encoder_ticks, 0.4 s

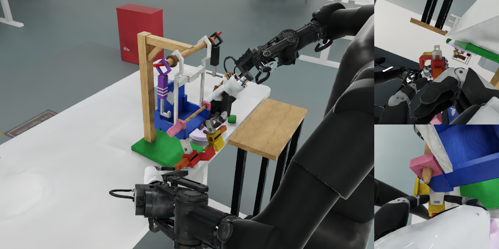R joints 61 -28 6 86 -34 -5 -29, 405 -40 108, -23 78 -58, 92 -3 -40, 22, tips -3 109 202, -6 154 208, -16 119 142, -33 121 143, -50 129 144. L joints -17 26 -57 -69 62 -28 3, 396 149 80, -6 -100 -7, 93 -3 -36, 28, tips 41 107 199, 44 159 203, 41 120 137, 59 124 134, 77 131 132. Camera -9 727 686, 46 -70 -55, -83 -55 1
2740,1735,2112,3022,1666,1986,1717,22,-3,109,202,-6,154,208,-16,119,142,-33,121,143,-50,129,144,1854,2347,1402,1259,2753,1725,2088,28,41,107,199,44,159,203,41,120,137,59,124,134,77,131,132

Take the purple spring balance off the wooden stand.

2768,1716,2081,3026,1694,1988,1738,52,-3,97,204,-6,164,211,-16,119,142,-33,122,143,-50,129,144,1859,2434,1347,1183,2703,1710,2106,36,41,107,199,44,158,202,41,120,137,59,123,134,77,131,132
